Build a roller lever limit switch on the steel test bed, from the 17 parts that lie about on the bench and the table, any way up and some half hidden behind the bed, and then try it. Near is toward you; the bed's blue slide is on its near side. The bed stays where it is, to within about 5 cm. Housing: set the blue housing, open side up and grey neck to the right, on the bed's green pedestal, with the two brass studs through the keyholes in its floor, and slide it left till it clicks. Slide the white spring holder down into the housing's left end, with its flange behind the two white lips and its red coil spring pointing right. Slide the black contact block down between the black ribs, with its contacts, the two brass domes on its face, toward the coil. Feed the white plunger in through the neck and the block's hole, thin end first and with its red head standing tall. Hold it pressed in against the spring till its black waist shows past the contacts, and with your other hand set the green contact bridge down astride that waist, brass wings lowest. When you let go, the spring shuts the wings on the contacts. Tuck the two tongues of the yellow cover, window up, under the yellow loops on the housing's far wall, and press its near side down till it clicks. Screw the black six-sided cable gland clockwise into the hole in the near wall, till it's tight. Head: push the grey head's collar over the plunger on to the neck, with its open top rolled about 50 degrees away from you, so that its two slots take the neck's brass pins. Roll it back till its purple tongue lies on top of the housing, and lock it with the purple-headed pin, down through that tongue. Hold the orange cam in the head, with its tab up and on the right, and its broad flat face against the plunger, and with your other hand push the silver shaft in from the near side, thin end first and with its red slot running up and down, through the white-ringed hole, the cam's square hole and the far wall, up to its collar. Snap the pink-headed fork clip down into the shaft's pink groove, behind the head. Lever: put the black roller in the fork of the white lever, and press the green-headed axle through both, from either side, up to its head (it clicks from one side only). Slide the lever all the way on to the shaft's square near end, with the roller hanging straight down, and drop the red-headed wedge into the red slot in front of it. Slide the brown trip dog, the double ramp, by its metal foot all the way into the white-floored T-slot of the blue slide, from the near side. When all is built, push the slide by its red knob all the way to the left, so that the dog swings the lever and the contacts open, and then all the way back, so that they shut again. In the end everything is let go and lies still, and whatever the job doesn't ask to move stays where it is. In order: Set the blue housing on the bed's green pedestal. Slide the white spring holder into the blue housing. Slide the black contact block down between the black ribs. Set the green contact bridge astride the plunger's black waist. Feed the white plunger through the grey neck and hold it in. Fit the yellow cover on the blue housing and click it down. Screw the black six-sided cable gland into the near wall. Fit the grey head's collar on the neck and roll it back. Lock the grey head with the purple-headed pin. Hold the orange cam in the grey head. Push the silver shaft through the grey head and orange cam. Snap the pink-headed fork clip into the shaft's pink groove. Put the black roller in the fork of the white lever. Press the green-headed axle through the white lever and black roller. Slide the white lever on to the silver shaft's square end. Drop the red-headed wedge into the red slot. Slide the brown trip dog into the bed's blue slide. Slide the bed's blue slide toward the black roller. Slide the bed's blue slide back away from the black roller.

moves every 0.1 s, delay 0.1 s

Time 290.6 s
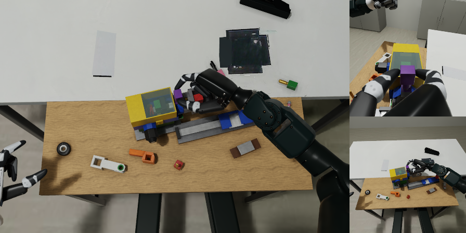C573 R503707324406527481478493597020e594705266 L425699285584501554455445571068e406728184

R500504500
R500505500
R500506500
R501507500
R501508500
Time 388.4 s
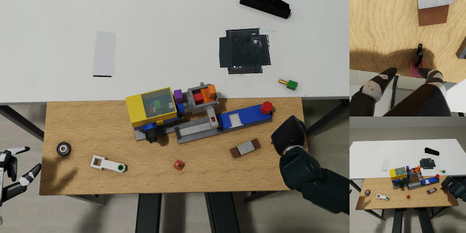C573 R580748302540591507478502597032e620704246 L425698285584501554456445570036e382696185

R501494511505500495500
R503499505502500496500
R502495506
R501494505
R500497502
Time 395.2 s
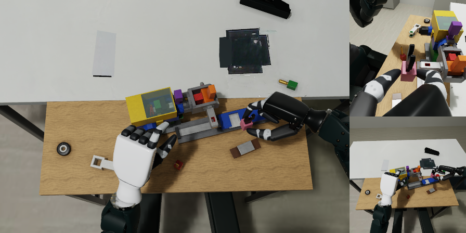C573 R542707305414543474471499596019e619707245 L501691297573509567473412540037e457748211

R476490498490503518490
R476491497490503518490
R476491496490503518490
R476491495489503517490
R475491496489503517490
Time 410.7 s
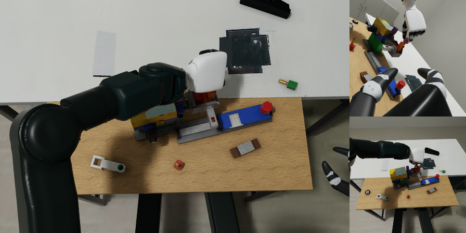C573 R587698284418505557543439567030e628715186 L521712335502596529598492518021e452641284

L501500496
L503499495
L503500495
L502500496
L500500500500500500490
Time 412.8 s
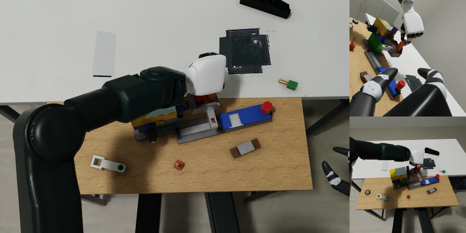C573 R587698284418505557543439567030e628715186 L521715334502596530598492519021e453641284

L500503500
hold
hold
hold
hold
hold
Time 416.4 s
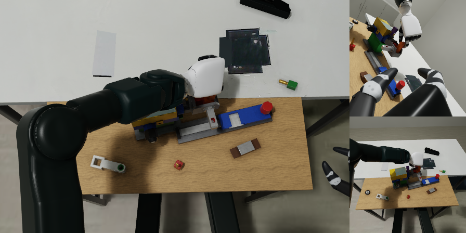C573 R587698284418505557543439567030e628715186 L521719335503595530598491518027e453644284

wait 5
L500487498
L499475496
L494459492498495498511
L488447491497489495511
L475448484497485494507
L466454479496484493500
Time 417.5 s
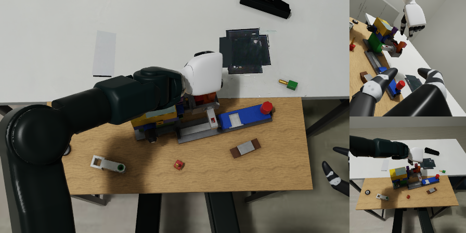C573 R587698284418505557543439567030e628715186 L518705331503597526596490527034e448635281

L464469476495485493500e454481480
L466479479496487494500e458490482
L469487477495488494500
L468492477495488495500
L467494478496488495500
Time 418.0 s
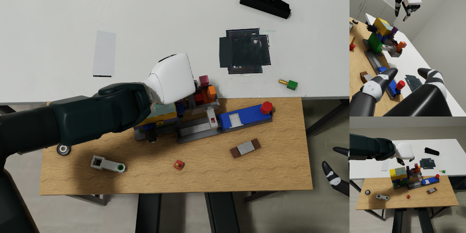C573 R587698284418505557543439567030e628715186 L504694321507598520586484548034e431627273

L467496478496488495500
L467500477495488495500
L467503477495488495500e464510482
L466505478495488495500e464513481
L478505485497492496500
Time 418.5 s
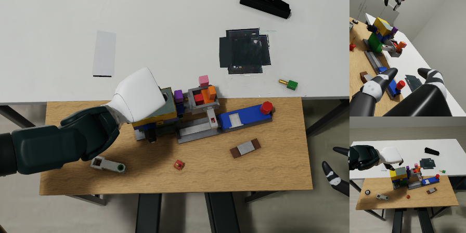C573 R587698284418505557543439567030e628715186 L487693311511598516572481567034e414628265

L478509485497492497500
L475512482496491496500
L468516479495487494500
L478515484496489494500e472610499
L478520481495488493500
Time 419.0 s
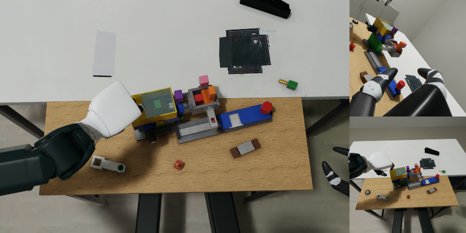C573 R587698284418505557543439567030e628715186 L477696305513598513564482574034e400643261

L470526478494486492500
L466532475492485492500
L476526481493490494500e489558478
L483527483494492495500
L483528485496492496500
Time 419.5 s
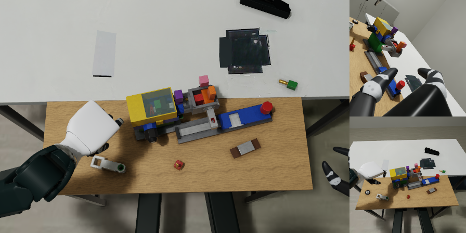C573 R587698284418505557543439567030e628715186 L466704297519598510548482586034e393680254

L480534481495491496500
L486526485495494497500
L489527488495495497500
L488531490496494497500
L486537487496492497500e500537467
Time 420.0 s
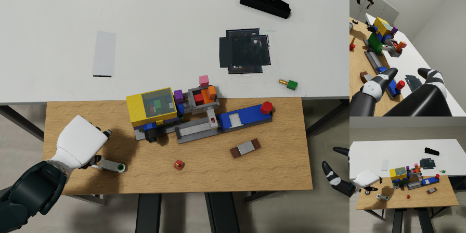C573 R587698284418505557543439567030e628715186 L459716293523597509537483591035e390694243

L491527489496495498500e504533476
L496529490496496497500
L495533494497495497500
L494538492496495498500
L496529491496497499500e513532477
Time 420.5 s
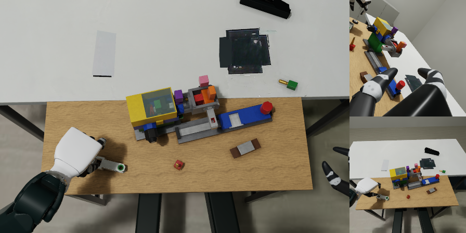C573 R587698284418505557543439567030e628715186 L455727291526596509528483594035e391706233

L499524494497498499500e517534480
L502521497498497497500
L501520497498498498500
L500516498499499499500
L500511498e512517490
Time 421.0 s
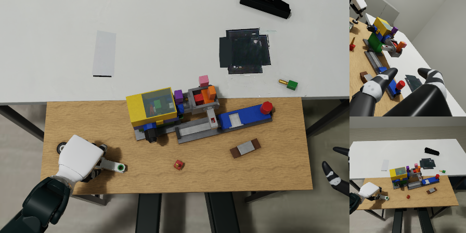C573 R587698284418505557543439567030e628715186 L454739289527596507524486596035e396718224

L501510498e514518491
L502509499499498498500
L501509499
L501508499
L501508500
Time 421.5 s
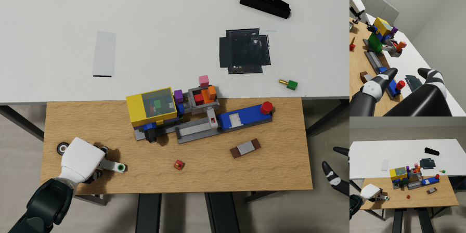C573 R587698284418505557543439567030e628715186 L455744288528596506523487596035e400723221

L501507500e509509496
L501505499e508508497
L501502499
hold
hold
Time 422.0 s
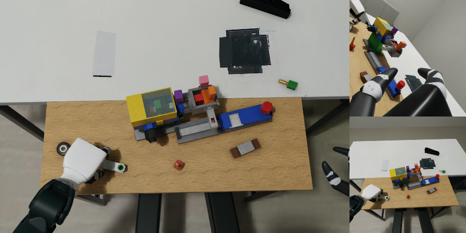C573 R587698284418505557543439567030e628715186 L455746288529596507523486596035e402725219

hold
L502507500499501500500
L504512500
L505512500499501500500
L506511499
L504508500
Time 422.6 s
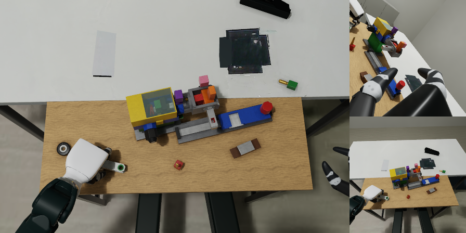C573 R587698284418505557543439567030e628715186 L456749288528596505523488596035e403726219

L504508500
L503507500
L503506500
L503505500
L503505500e507506497
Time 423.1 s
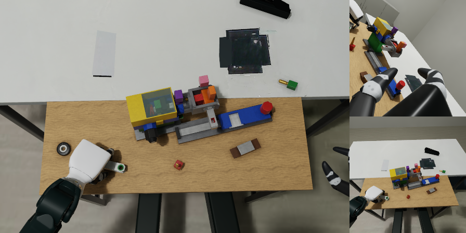C573 R587698284418505557543439567031e628715186 L457753289528596505524488596035e405728218

L503504500e507506498
L502502500500500499462
L500501500500500500462
L500500500500500500485
L501499500500500500484
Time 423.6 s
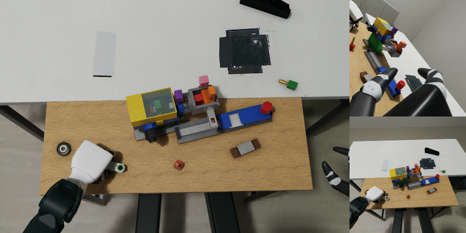C573 R587698284418505557543439567031e628716186 L458754288528596504524489596021e406729217

L501499501500500500484
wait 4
R496499500507501496518 L500488500
R493497500514502492518 L500475500
R490495501515503493510 L502463502502502497490
R489493502513502495500 L500457504502503496490
R487493502512502495500e499503511 L498457505502502496490
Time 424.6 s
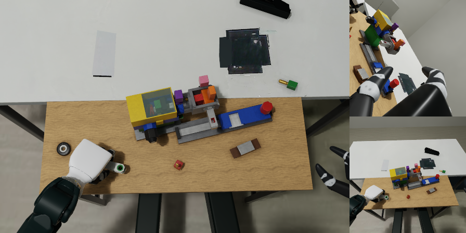C573 R584698284420506560536426556045e625719187 L459746287530595502525490596021e405727221

R487492502512502495500e503499512 L499456506503503495490
R486493502512501493500 L500457505502504494490
R487490502513501493500 L499457505502503494490e480472517
R491493502508501497500e505496511 L498470505502501496490e483476511
R490494502508501497500e506494511 L499470506503502495490
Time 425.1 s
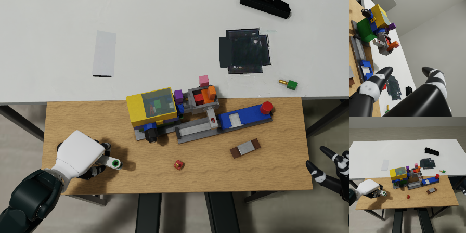C573 R578695284423502563530413539045e624721192 L459728288540592500529488595021e399718230

R487493502510501493500 L503466503501504492490
R486490502512501493500 L503459506501504490490
R490492502508501497500 L500470507502502494490e487477507
R488493502509501497500e503497513 L501471507502502493490e487477505
R484493502511502494500e504496516 L503468504500504490490
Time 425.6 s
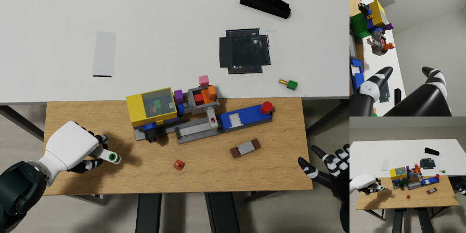C573 R573693285424501565522406527045e624721196 L461714289550586498532483593021e394710234

R483490502512501492500 L504464506500504489490
R482486502515501493500 L505461508500504487490
R478488502516502492500 L508460507500505485490e496485509
R482490502512501495500 L506469507501503488490e494486505
R481489502513501495500 L505472507499503488490
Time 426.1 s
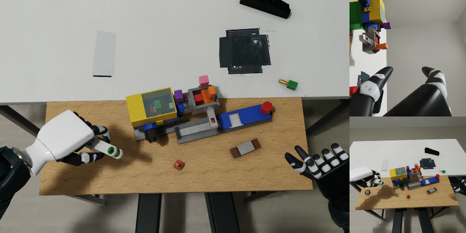C573 R564691286426497567508400505045e623722203 L465697290568572489537479591021e393704239

R476488503516502492500 L510468505497505484490
R472486504518502492500 L513465508498505480490
R472484504519502492500 L515466508498505480490
R472484503519501492500 L515471507496504480490e511506512
R471483503519501491500 L515472507495504480490e511506511
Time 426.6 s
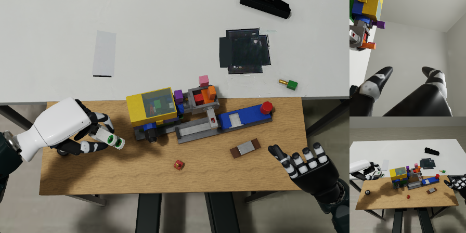C573 R554688287428493569493402482045e619726211 L469685292582553480538475589021e395704243

R471483504519502491500 L515477508494503481490
R471483504519502492500 L516479508493504480490
R471483504518501492500 L517479506492504480490
R471483505518501491500 L517481507491503481490e515511508
R472483506519502491500 L517482507491502481490e513510505
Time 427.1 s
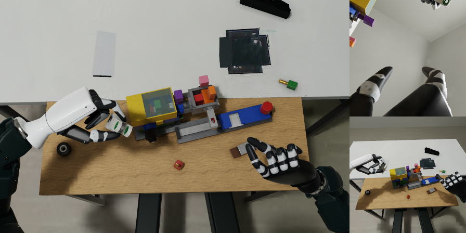C573 R540683288428485568475415454045e614727223 L477674294593522470535474590021e403710248

R472483507519502491500 L516486507490502482490
R472483507518502491500 L517488506489502483490
R472483507518502491500 L518489506488502483490
R473483508519502491500 L518490505487502483490e511509501
R474484509519502491500 L518492505487501484490e508507499
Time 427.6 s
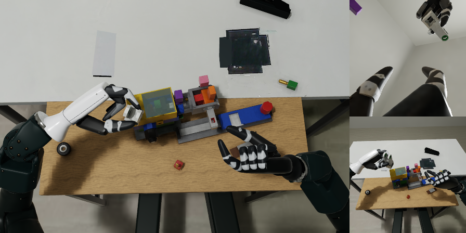C573 R526678291427478565456442432045e608723238 L485665298593483466530481593021e413717252

R478485510514501494500 L517497506486501487490
R480486510509500496500 L518496505485502486490
R488490506505500498500 L519496504484502486490e507505500
R494493502 L519498504484502488490e500500500
R498498501 L518502505484501491490
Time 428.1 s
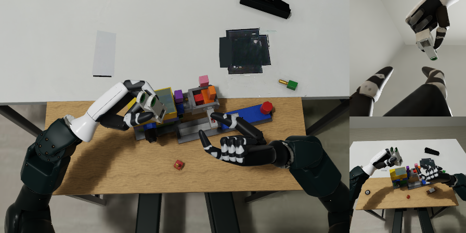C573 R518673295426474562451458424045e604719248 L494662301584453473530499595021e418721252

Re504494503 L517501505484501491490
Re505494503 L518501503483502491490
R501499501 L519502503482503492490
R501497501 L518503503482503493490e501494507
L516503503483503495490
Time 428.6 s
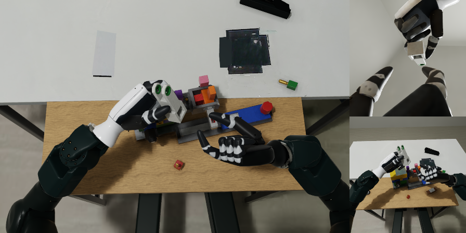C573 R517674295426474562450459424045e604718249 L501663304575435488533521592021e419721253

L510502501490502497490
L508501502491501498490
L508502502489502498490e493489507
L508503501489502498490e490486508
L505502501493501500490
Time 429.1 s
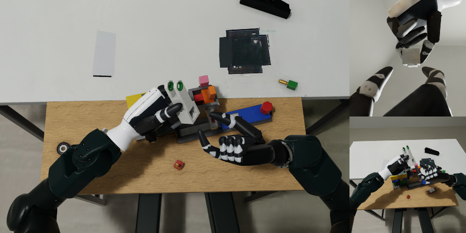C573 R517674296426474563450459424045e605718249 L507665306570429502539541583021e420719255

L503503501493501500490
Re504495502 L503504501491502499490
Re505495502 L504506501489502499490e488484506
L503505501491502500490e484479507
L501503500497501502490
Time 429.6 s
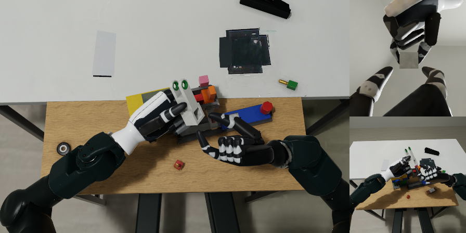C573 R517674295426474562450458424045e605717250 L509667306569428511543552574021e418715257

hold
hold
hold
L499499501
hold
hold
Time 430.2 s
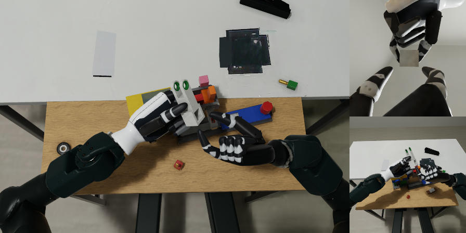C573 R517673295426474562450459424045e606716250 L509667306570429511542554573021e415712258

hold
R494501503499499501500
R489502506
R487501506498500501500
R489498504
R491498504
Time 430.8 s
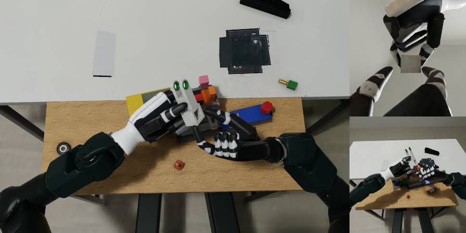C573 R515674298427474563451456425045e603717252 L509667306570429512542554573021e415712258

R491499504
R492499505
R494499503
R494499503
R493500503
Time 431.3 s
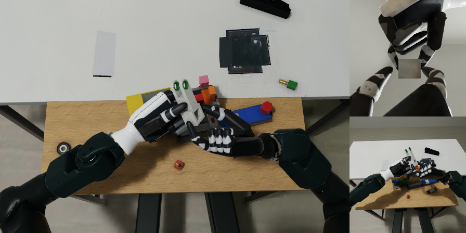C573 R512673299427474563451456425045e600716254 L509667306570429512542554573021e415712258

R495500503500500500460
R497500501501500500460
R499501501500500499475
R499501501500500499475
R499501501500500499475
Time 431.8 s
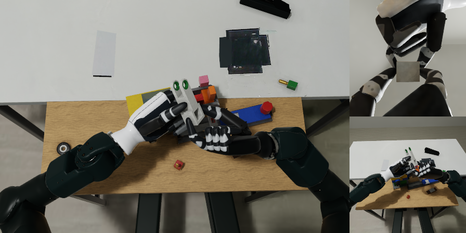C573 R510672300427474563451456425031e599716255 L509667307570429512542554573022e415712258

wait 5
L500500500500500500522
L500500500500500500522
L500500500500500500514
R500498498 L500500500500500500505
R500498498
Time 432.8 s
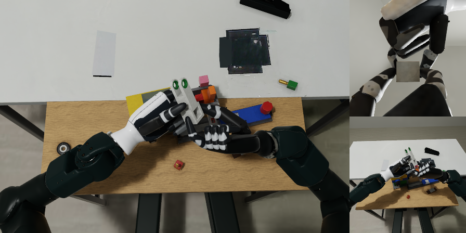C573 R510673301427475563450456425031e599716255 L509667306570429512542554573031e415712258

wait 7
R511489500500500501490 L494506499
R521478500499500501490 L488512498
R528472501499500501490 L484516498e479493488
R519483502 L489512500e480487494
R519484502500501499490 L488514500501498506522
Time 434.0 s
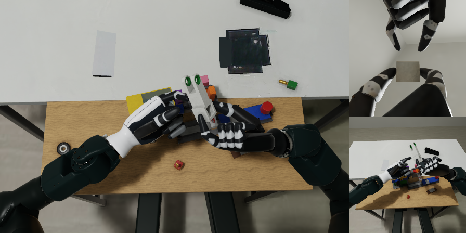C573 R517665300427474563453454425031e604712255 L505670305569428511543553573032e411711255

R523480501498500500490 L485514498502498509522
R530473501498500501490 L480516497503498511513
R519483502 L487511497502499507505e479479494
R519485502 L485512498502498508500e478475493
R524481500498500500490 L481515496503499512500
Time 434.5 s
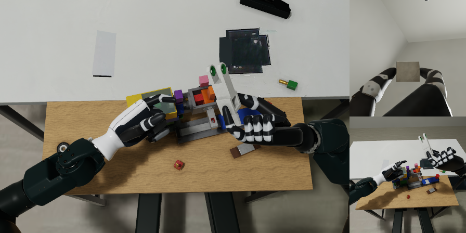C573 R526657300427475563454450427031e611706254 L499677305577437512534557575051e401704251

R531474501498501501490 L476517496504498514500
R520484501 L484511498502498509500
R520486501499500499490 L484512497502498508500
R526482500497499501490 L480517495503499510500e482478486
R533476502497501501490 L473522496503498513500e478472483
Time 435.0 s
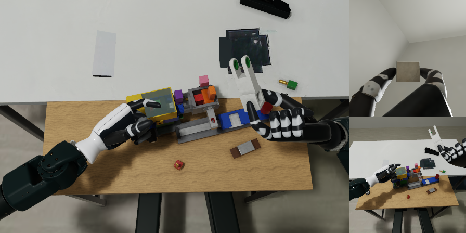C573 R537648300426475563456446428031e618700253 L491682303586450511523557579051e393695247

R521485501 L481515499501498509500
R521486501499501500490 L481511499502498508500
R527482500497499501490 L479514497503498510500
R534478501496500502490e522475487 L472520497503497513500
R522486501e518479490 L482515497501498509500
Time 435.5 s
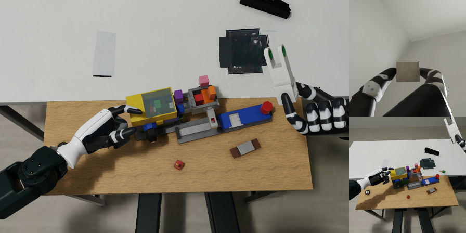C573 R549639300427476563459440431031e624694249 L481689302593465511511556582051e386686240

R523487501498502499490 L481515497501498509500
R529483500497500501490 L478518496503499511500e491481487
R536479501496501502490 L472522496503498513500e490478484
R524486501 L480515498501498508500
R523490500497501501490 L481512498502498508500
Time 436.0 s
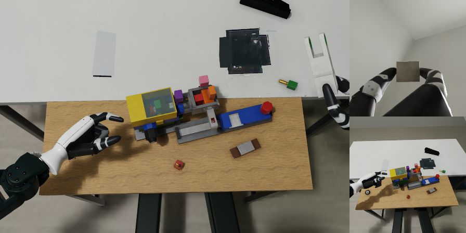C573 R560632300427477565462435434031e631686245 L472698300597480513500555584051e381679234

R529487499495499502490 L478516497503498511500
R537483500494500503490e516476483 L472521497503497513500
R524489501497501501490e513479486 L481515498501498508500
R525491500497501500490 L482515497501499507500
R532488498494500503490 L478517496502499510500
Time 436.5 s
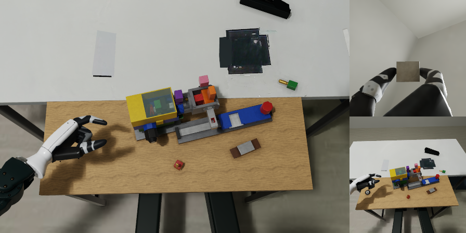C573 R572626300428479566464430439031e636679239 L462704300599494516489550586051e379674229

R539486500493500504490 L472522496502497513500
R525491499496501502490 L481515497501498508500
R526495500494501503490 L482515497501498508500
R532496498492499505490 L478518497503498511500
R540496500490500505490e509484482 L472521497503497513500
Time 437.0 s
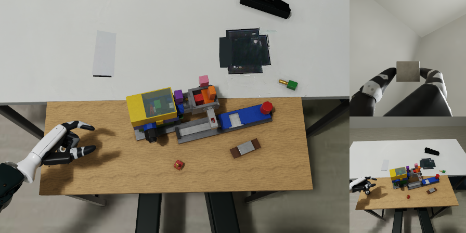C573 R586621299427481566472421446031e639674234 L453712298598510518480543588051e377671225

R538501499489500506490e510486479 L469523497503497514500
R534506498488501506490 L469525496503497514500
R527509498489502506490 L474521496502497512500
R519521499488501505490 L474522496502497512500
R514531499487499506490 L472524497503497514500
